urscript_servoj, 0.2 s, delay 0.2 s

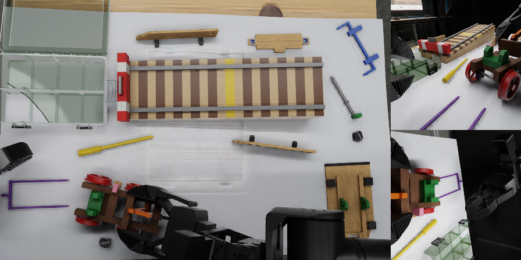R joints -36 -57 89 -142 -38 26 -11, 191 61 74, 21 83 -51, 97 -25 -1, 60. L joints -47 95 -93 -114 -46 -20 26, 298 244 71, 45 -79 -42, -21 37 -91, 23. Camera 295 -1 699, 7 -10 -99, -1 -100 9
servoj([-0.6268, -0.9997, 1.5510, -2.4765, -0.6716, 0.4556, -0.1891]) # right
rq_move(93) # right
servoj([-0.8227, 1.6495, -1.6198, -1.9914, -0.8082, -0.3518, 0.4514]) # left
rq_move(194) # left

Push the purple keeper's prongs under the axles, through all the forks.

servoj([-0.6268, -0.9963, 1.5510, -2.4739, -0.6716, 0.4550, -0.1887]) # right
rq_move(202) # right
servoj([-0.8885, 1.7058, -1.5128, -1.9331, -0.6738, -0.6442, 0.2589]) # left
rq_move(192) # left
